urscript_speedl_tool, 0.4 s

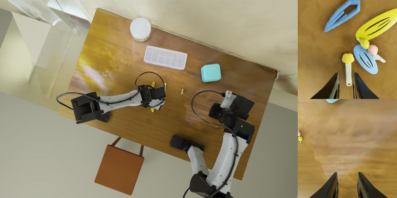R 327 764 -20, 8 97 24, 94 1 -33, 27. L -21 916 39, 2 100 1, -46 1 -89, 20. Camera 942, -1 100 4, 100 1 0

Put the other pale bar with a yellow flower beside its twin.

speedl(in_tool([0.000, 0.000, 0.000, 0.00, 0.00, 0.00]), a=5) # right
rq_move(184) # right
speedl(in_tool([0.000, 0.000, 0.002, -0.01, 0.00, 0.01]), a=5) # left
rq_move(200) # left
